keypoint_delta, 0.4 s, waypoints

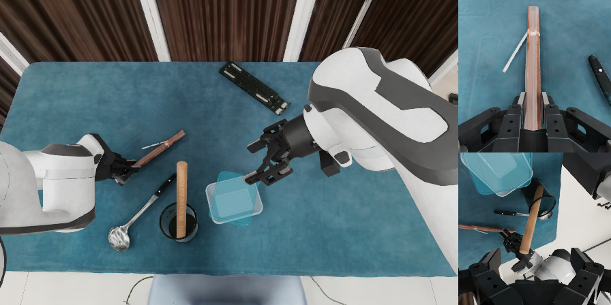R 42 583 238, -74 66 -16, -14 -38 -91, 85. L -291 839 335, 49 80 36, 66 -7 -75, 18. Camera 868, 0 91 41, 100 0 0

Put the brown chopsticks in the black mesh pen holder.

R500500500500501504499498496 L512395482493503498511510464
